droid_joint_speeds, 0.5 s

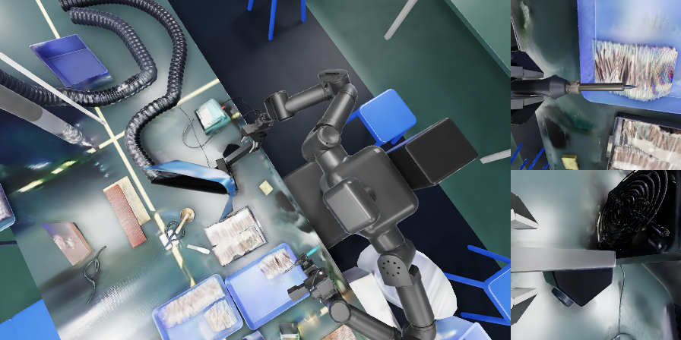R joints 66 -26 -40 -124 -37 27 23, 172 -463 62, 64 13 -76, 9 -99 -9, 67. L joints -46 75 -72 -132 152 29 52, 238 131 150, -8 -46 -88, 10 -89 45, 21. Camera 341 -102 1505, -9 -16 -98, -85 52 0

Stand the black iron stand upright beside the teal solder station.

[-0.06, -0.03, 0.04, 0.05, -0.01, 0.01, 0.00, 0.38, 0.00, 0.00, 0.00, 0.00, 0.00, 0.00, 0.00, 1.00]
